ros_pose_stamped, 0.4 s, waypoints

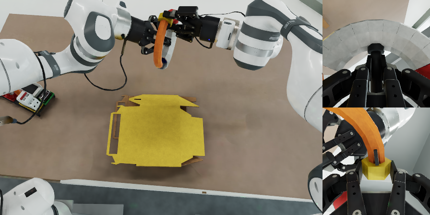R 592 17 379, 22 98 -2, -8 4 100, 49. L 598 14 271, 21 -78 -58, 82 -18 54, 17. Camera 8 1 965, 43 2 -90, 7 -100 2
right_pose: {position: {x: 0.5921, y: 0.0171, z: 0.3794}, orientation: {x: 0.050, y: 0.713, z: 0.691, w: 0.107}}
right_gripper: {position: 0.0489}
left_pose: {position: {x: 0.5976, y: 0.0136, z: 0.2710}, orientation: {x: 0.756, y: 0.469, z: -0.132, w: 0.437}}
left_gripper: {position: 0.0170}

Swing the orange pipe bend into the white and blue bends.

right_pose: {position: {x: 0.5758, y: 0.0154, z: 0.3834}, orientation: {x: 0.005, y: 0.719, z: 0.679, w: 0.151}}
right_gripper: {position: 0.0098}
left_pose: {position: {x: 0.5975, y: 0.0136, z: 0.2712}, orientation: {x: 0.757, y: 0.468, z: -0.131, w: 0.437}}
left_gripper: {position: 0.0000}
